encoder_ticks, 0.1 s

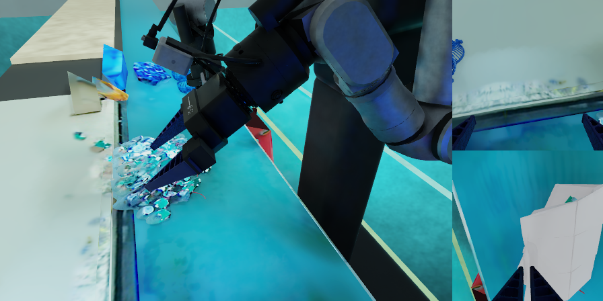R joints -48 -79 69 -114 -77 71 -124, 222 -322 67, -20 2 -98, 97 -11 -20, 9. L joints -8 10 8 -138 14 85 93, 438 234 237, 80 -9 -59, -14 -99 -5, 103. Camera 445 614 481, -24 -82 -52, -96 28 0
1503,1155,2837,753,1177,2852,633,9,1956,2159,2136,478,2203,3010,3109,103

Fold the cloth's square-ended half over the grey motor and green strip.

1510,1161,2843,758,1183,2845,633,26,1956,2159,2136,478,2203,3010,3109,103
